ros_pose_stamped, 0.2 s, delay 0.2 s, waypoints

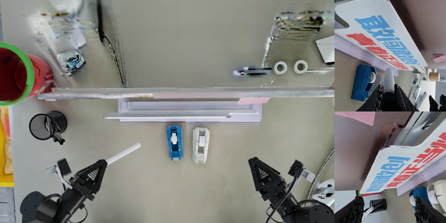R 348 -194 235, 75 53 -38, -22 -35 -91, 52. L 341 223 236, 67 -58 -46, 17 -48 86, 13. Camera 563 6 946, -11 5 -99, -1 -100 -5
right_pose: {position: {x: 0.3477, y: -0.1944, z: 0.2350}, orientation: {x: -0.768, y: 0.321, z: -0.295, w: 0.469}}
right_gripper: {position: 0.0523}
left_pose: {position: {x: 0.3408, y: 0.2235, z: 0.2356}, orientation: {x: 0.816, y: 0.252, z: 0.277, w: 0.440}}
left_gripper: {position: 0.0133}

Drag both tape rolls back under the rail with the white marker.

right_pose: {position: {x: 0.3270, y: -0.1643, z: 0.2440}, orientation: {x: -0.711, y: 0.305, z: -0.251, w: 0.581}}
right_gripper: {position: 0.0518}
left_pose: {position: {x: 0.3283, y: 0.1599, z: 0.2385}, orientation: {x: 0.778, y: 0.239, z: 0.206, w: 0.544}}
left_gripper: {position: 0.0000}
